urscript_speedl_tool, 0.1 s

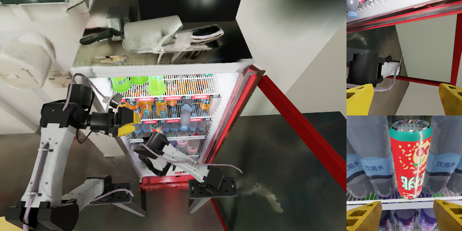R -112 1011 457, -4 32 95, 100 1 4, 60. L -132 528 300, 91 40 13, 41 -90 -10, 75. Camera 852, 0 84 54, 100 0 0

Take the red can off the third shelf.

speedl(in_tool([0.000, 0.000, 0.000, 0.01, 0.03, -0.01]), a=5) # right
rq_move(95) # right
speedl(in_tool([0.000, 0.000, 0.000, 0.00, 0.00, 0.00]), a=5) # left
rq_move(51) # left
